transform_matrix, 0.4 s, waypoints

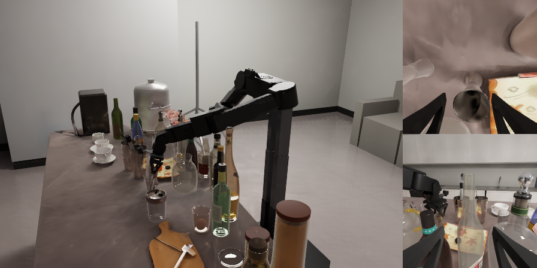R 333 -174 231, 98 13 12, 13 -99 -1, 62. L 651 43 86, 26 1 -97, -26 -96 -8, 59. Camera 1002 1680 887, -33 -88 -34, -94 35 0
right matrix: -0.118 0.135 0.984 0.333 -0.022 -0.991 0.133 -0.174 0.993 -0.006 0.120 0.231; gripper: 0.062
left matrix: 0.930 -0.262 0.257 0.651 -0.273 -0.962 0.006 0.043 0.246 -0.076 -0.966 0.086; gripper: 0.059

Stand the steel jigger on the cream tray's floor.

right gripper: 0.064
left matrix: 0.933 -0.255 0.253 0.651 -0.267 -0.964 0.015 0.041 0.240 -0.082 -0.967 0.085; gripper: 0.028
